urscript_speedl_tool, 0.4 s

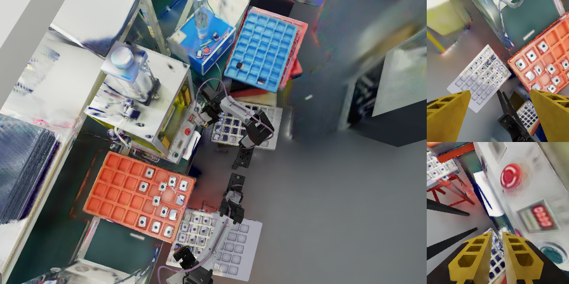R -50 1208 399, -46 83 -30, -68 -11 73, 15. L -116 1081 -271, -37 93 -2, -55 -20 81, 94. Camera 1327, 0 97 24, 100 0 0

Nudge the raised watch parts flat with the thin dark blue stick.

speedl(in_tool([-0.028, -0.030, 0.088, 0.13, 0.12, -0.38]), a=5) # right
rq_move(215) # right
speedl(in_tool([0.009, -0.021, 0.006, -0.01, 0.02, -0.05]), a=5) # left
rq_move(0) # left
